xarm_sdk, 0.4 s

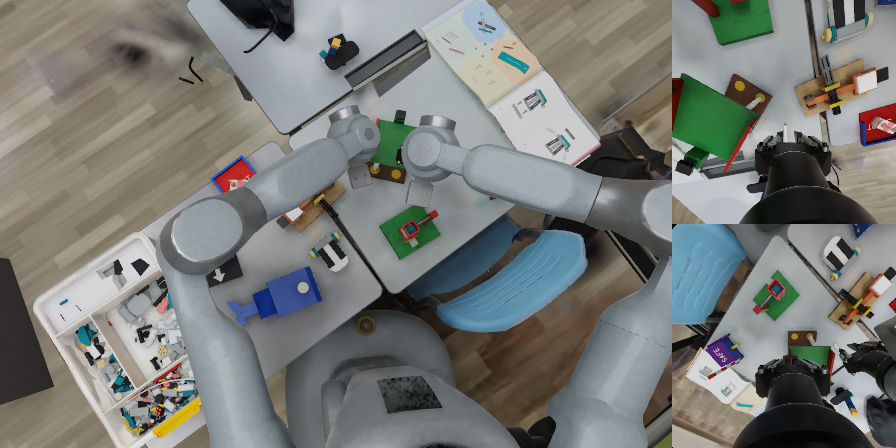R 533 -120 150, 24 -8 -97, 31 95 0, 5. L 608 43 65, 27 6 -96, -24 97 -1, 26. Camera 257 85 1165, 14 -2 -99, -10 -100 0
right.set_servo_cartesian([532.9, -119.7, 149.9, -179.8, 14.7, 162.0])
right.set_gripper_position(41)
left.set_servo_cartesian([607.6, 43.4, 65.0, -179.6, 16.1, -166.0])
left.set_gripper_position(222)

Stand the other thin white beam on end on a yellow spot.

right.set_servo_cartesian([532.9, -119.7, 149.8, -180.0, 14.7, 161.9])
right.set_gripper_position(0)
left.set_servo_cartesian([615.6, 36.4, 58.3, -180.0, 15.2, -164.5])
left.set_gripper_position(224)
